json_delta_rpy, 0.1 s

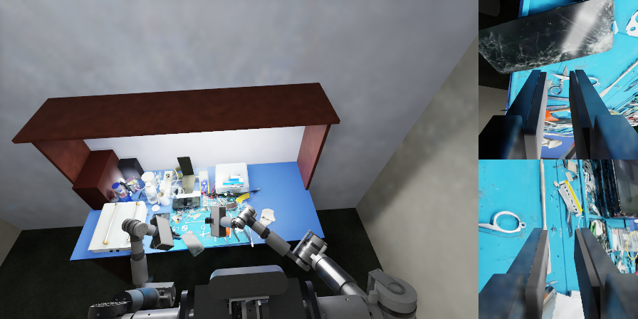R 522 183 92, 45 57 -68, 85 -5 52, 13. L 428 329 112, 16 -47 -87, 94 33 0, 11. Camera -70 11 1251, 66 -2 -75, -6 -100 -3

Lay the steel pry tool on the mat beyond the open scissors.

{"right": {"position": {"x": -5.0, "y": -8.0, "z": 7.6}, "rotation": {"roll": -0.1, "pitch": -0.2, "yaw": 0.1}}}
